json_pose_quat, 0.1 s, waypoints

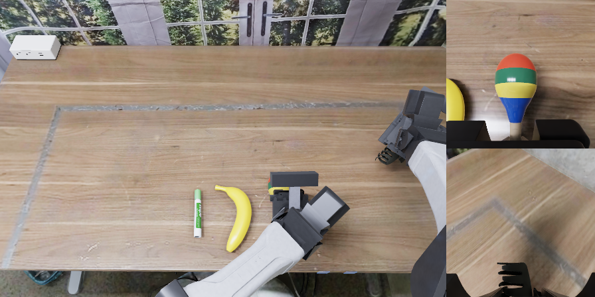R 537 -456 76, 50 -53 -69, -72 -69 1, 48. L 376 -149 25, 62 0 -78, -1 -100 -1, 13. Camera 151 -4 765, 50 -1 -87, -4 -100 -1
{"right": {"position": [0.537, -0.456, 0.076], "rotation": [0.160, 0.844, -0.361, 0.363], "gripper": 0.048}, "left": {"position": [0.376, -0.149, 0.025], "rotation": [0.002, -0.944, 0.006, -0.330], "gripper": 0.013}}

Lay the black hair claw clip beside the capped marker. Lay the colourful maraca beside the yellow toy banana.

{"right": {"position": [0.537, -0.456, 0.077], "rotation": [0.154, 0.845, -0.364, 0.362], "gripper": 0.006}, "left": {"position": [0.377, -0.149, 0.020], "rotation": [-0.001, -0.944, 0.003, -0.330], "gripper": 0.000}}
